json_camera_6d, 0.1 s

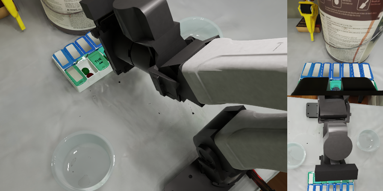R -63 -86 610, -56 -36 74, 76 -58 29, 0. Camera 558, 0 -45 -89
{"arm": {"position": [-0.063, -0.086, 0.610], "rotation": [-0.324, -0.731, -0.601, 0.760, -0.579, 0.295], "gripper": 0.000}}

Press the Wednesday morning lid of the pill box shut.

{"arm": {"position": [-0.052, -0.065, 0.624], "rotation": [-0.369, -0.754, -0.544, 0.755, -0.585, 0.298], "gripper": 0.000}}
